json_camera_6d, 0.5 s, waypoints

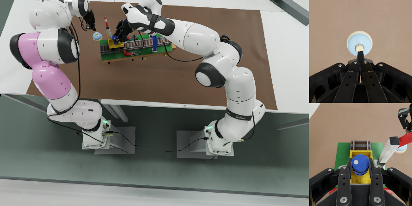R -233 -388 1030, -72 31 61, -17 -94 28, 33. L -407 -498 1157, 0 29 96, 8 -95 29, 0. Camera 1042, 1 -30 -95
{"right": {"position": [-0.233, -0.388, 1.030], "rotation": [-0.669, -0.104, -0.736, -0.167, -0.944, 0.285], "gripper": 0.033}, "left": {"position": [-0.407, -0.498, 1.157], "rotation": [-0.997, -0.075, 0.018, 0.077, -0.954, 0.291], "gripper": 0.000}}

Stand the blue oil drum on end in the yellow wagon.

{"right": {"position": [-0.236, -0.386, 1.044], "rotation": [-0.659, -0.099, -0.746, -0.171, -0.946, 0.277], "gripper": 0.000}, "left": {"position": [-0.407, -0.498, 1.157], "rotation": [-0.997, -0.076, 0.019, 0.078, -0.953, 0.292], "gripper": 0.000}}
